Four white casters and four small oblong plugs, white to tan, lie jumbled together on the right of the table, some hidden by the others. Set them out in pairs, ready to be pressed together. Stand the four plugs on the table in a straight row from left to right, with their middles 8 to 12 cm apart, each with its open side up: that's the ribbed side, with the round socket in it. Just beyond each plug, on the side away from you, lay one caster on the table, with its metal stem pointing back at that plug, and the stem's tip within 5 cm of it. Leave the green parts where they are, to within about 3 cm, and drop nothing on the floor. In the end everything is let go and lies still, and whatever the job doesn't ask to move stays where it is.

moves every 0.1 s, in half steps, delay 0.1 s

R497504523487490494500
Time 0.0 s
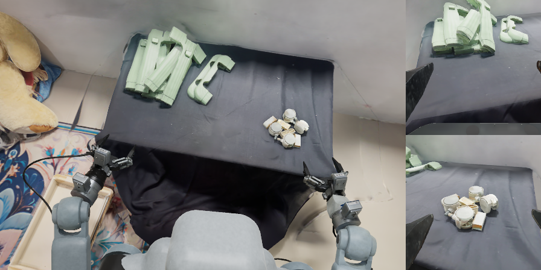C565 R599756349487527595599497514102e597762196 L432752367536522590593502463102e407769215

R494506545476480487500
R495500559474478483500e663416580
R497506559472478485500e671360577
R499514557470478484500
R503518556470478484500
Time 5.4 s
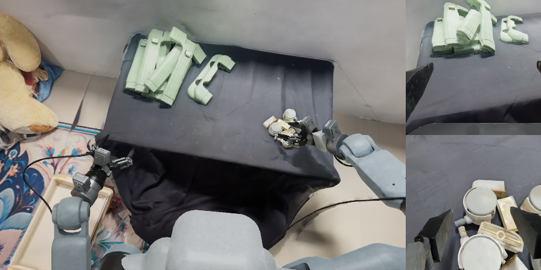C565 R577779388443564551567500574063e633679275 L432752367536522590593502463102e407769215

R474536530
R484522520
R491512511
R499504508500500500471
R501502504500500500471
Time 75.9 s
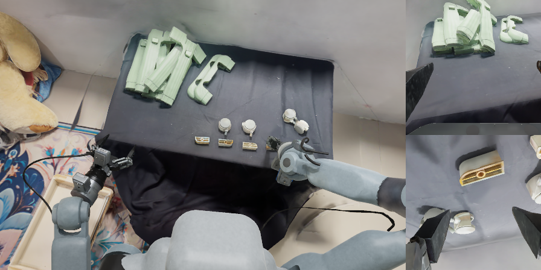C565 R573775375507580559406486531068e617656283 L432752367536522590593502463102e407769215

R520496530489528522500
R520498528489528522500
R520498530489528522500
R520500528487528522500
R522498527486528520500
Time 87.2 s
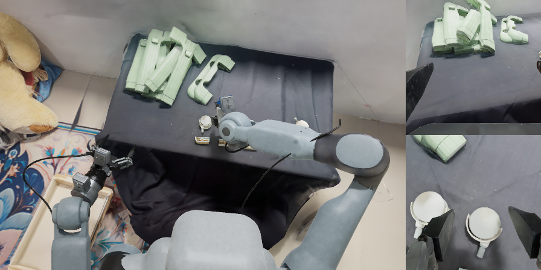C565 R524774399500582557599490514062e595673317 L432752367536522590593502463102e407769215

R561504490505520493500
R568502495509524491500e520516495
R564504494507522491500e520522497
R555506491505522493500
R566502494507526493500
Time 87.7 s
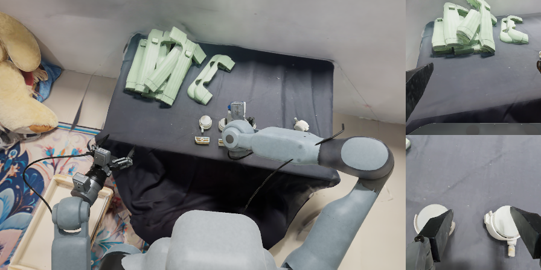C565 R540775397518578560598483493063e598676316 L432752367536522590593502463102e407769215

R560504492505522493500
R563506492505522493505e512514498
R570504493509524493505e510512499
R560506492507522493500
R561504492505522491500
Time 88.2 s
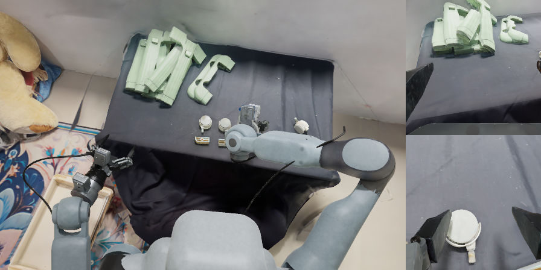C565 R556775395535572559593478472068e600677316 L432752367536522590593502463102e407769215

R570504493507526491500
R564504496507524493500
R562504496507522493500
R570502497507526491500e482486504
R564504496507522491500e478480505
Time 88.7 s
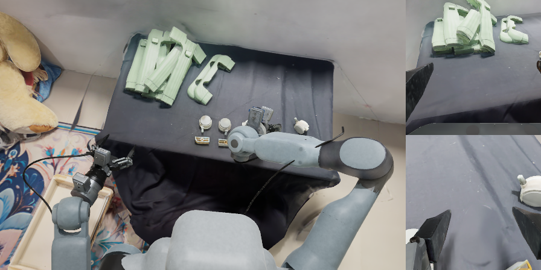C565 R572776393552567553583474451068e599678316 L432752367536522590593502463102e407769215

R564496500509522491506
R568496497507524491506
R562500496507522493500
R536502499503512496500e484488504
R530502498503510496500e480486505
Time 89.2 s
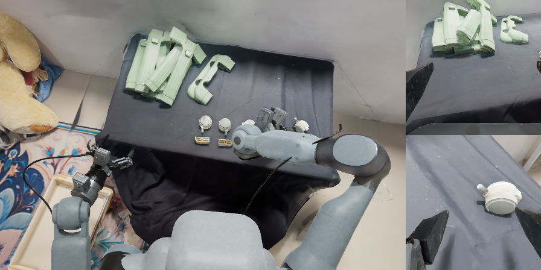C565 R585777392565561546572472436073e596677318 L432752367536522590593502463102e407769215

R533494504505512495500
R534498500503512496500
R526500501504510498500
R522500499502508498500
R520500499502506498500
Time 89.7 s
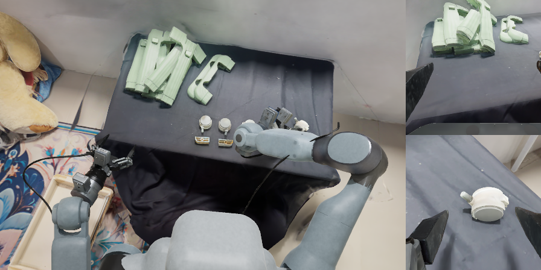C565 R591776392570557543566472430073e594676319 L432752367536522590593502463102e407769215

R520500499502506498500e490494503
R520500499502506498500e490494503
R519496504504506498500
R512496502
R506498501
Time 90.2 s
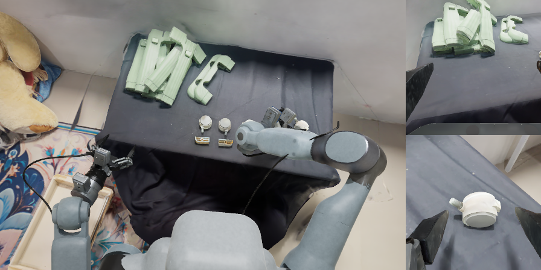C565 R595776391573556540562473426073e592676319 L432752367536522590593502463102e407769215

hold
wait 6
R515522504507494489500
R529544506511490478500
R532558498504492483500
R528548500501496492500
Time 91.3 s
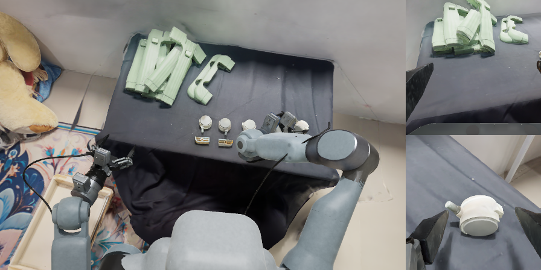C565 R599783392576546546562470428073e590680322 L432752367536522590593502463102e407769215

R519526508
R510518503
R502506504500500500461
R500502502500500500461
R498500502500498500471
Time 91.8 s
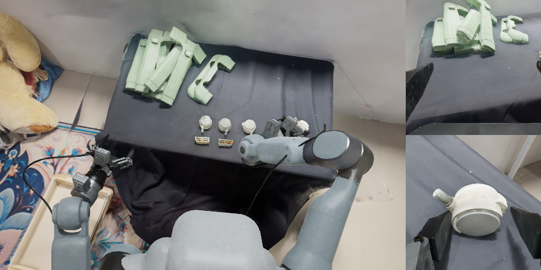C565 R602786393576545546562470427048e589684323 L432752367536522590593502463102e407769215

R498500502500498500487
R498500500500498500487
R498502500500500500487
R498490500
R498478500
R500456502
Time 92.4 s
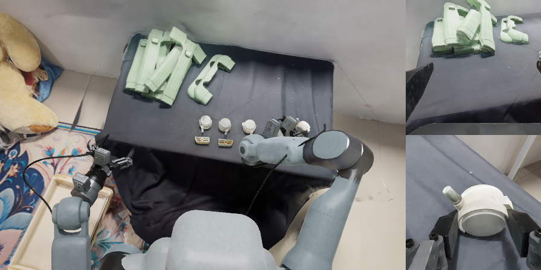C565 R602785393576545547562470428048e590682323 L432752367536522590593502463102e407769215

R500444500
R500460500
R498486500
hold
hold
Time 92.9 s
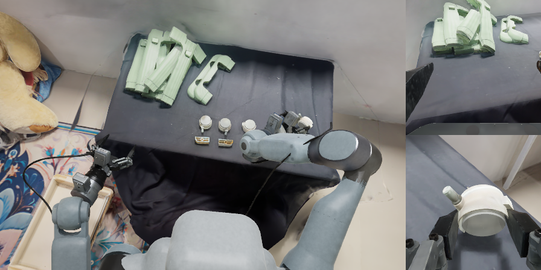C565 R602778393576545547562470428048e590677321 L432752367536522590593502463102e407769215

hold
R496500499489488493490
R490498499480476486490
R486496500478472483490
R484496500479472480490e470468500
R484498502479472480490e466466500
R486496500477472481490
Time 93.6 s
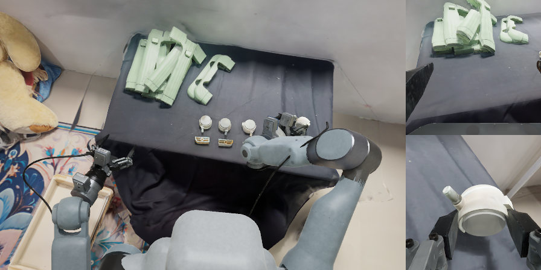C565 R599778393571544555570449451048e587672320 L432752367536522590593502463102e407769215

R488496502478472483490
R486496502478472483490
R486496500477472481490
R486496500477470481490
R486498500478472483490
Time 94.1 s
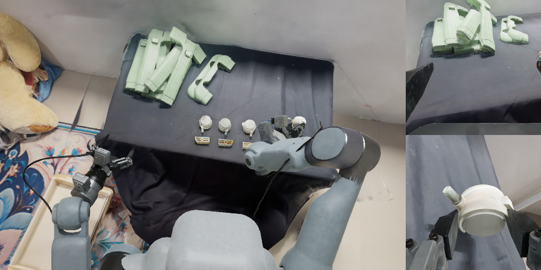C565 R595778394563545564569430482048e583666319 L432752367536522590593502463102e407769215

R488496500478472483490e510482487
R486496500478472483490e520486483
R488498498478474483490
R484498500478472483490
R486496500477472481490e514484484
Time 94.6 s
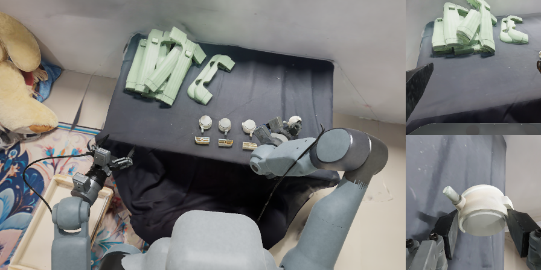C565 R591778394553550568558419514048e584661315 L432752367536522590593502463102e407769215

R488496500477472481490e524488481
R486500498478474485490
R486496500480474482490
R488494500480472482490
R488496500478472483490e498476482
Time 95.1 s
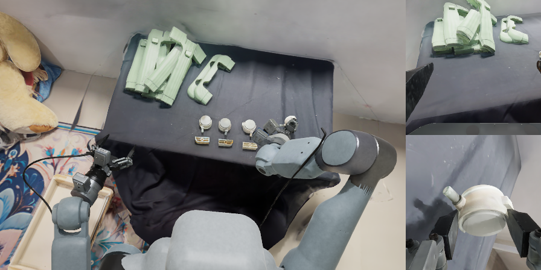C565 R587777394544556570537417543048e584655312 L432752367536522590593502463102e407769215

R492496499477474481490e496476482
R490496499478474483490
R488494502480472482490
R490494501479474480490
R490496499477474481490
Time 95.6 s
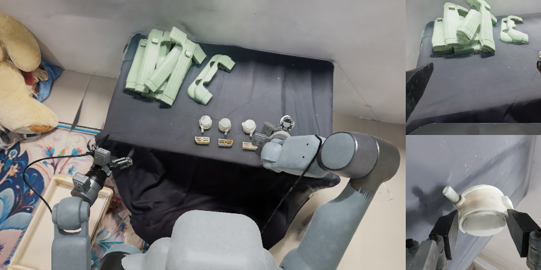C565 R583778393536564568510425565048e579649308 L432752367536522590593502463102e407769215

R491492505479472480490
R493490507480474482490
R490494503480474482490
R491490505480472482490e491486489
R491492505479472480490e503490490
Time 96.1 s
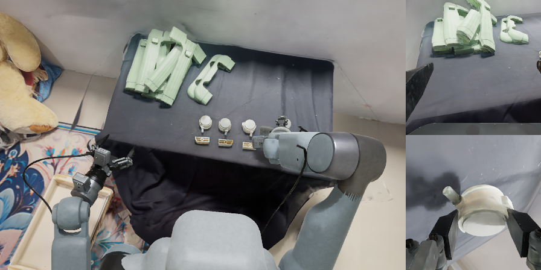C565 R580778393530572562479441578048e570643306 L432752367536522590593502463102e407769215

R489492507480474482490
R485494506480474482490
R489492507480474482490e499494494
R491492505480474482490e516500496
R485492508480474484490
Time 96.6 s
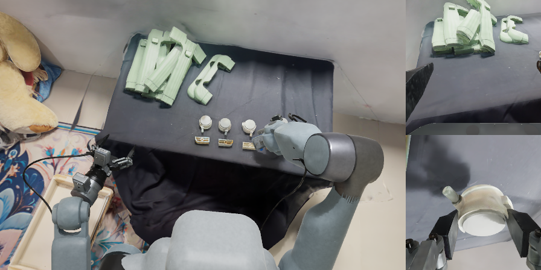C565 R577777393529579554452463580048e568642305 L432752367536522590593502463102e407769215

R483494506480472482490
R489492507480472482490e502502502
R491494505480474482490e521508503
R485496506480474484490
R481508507480472482490
